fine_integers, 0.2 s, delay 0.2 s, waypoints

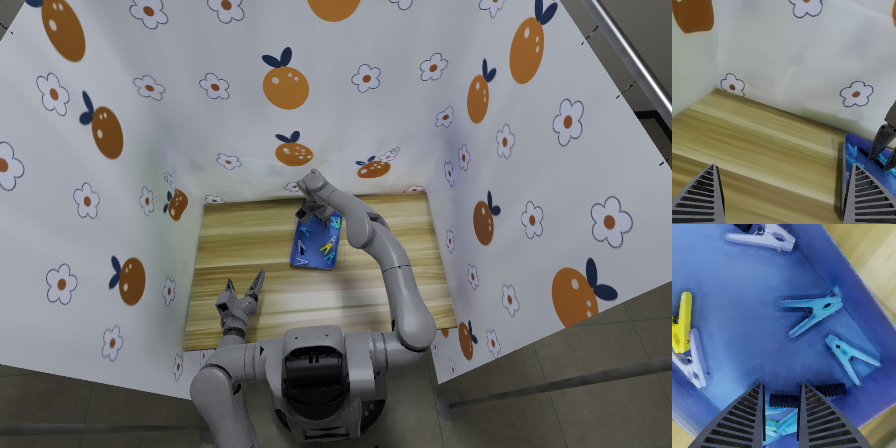R 617 -35 23, 9 -11 -99, 80 61 1, 32. L 345 253 153, 92 -3 -40, 11 -95 31, 119. Camera -146 -44 1385, 48 -3 -88, -8 -100 -1
61693,-3467,2342,13371,26956,-797,3205,34535,25263,15297,24441,3830,15870,11903

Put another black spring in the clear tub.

61912,-3570,2089,13364,27128,-683,3392,34535,25263,15297,24441,3830,15870,11903
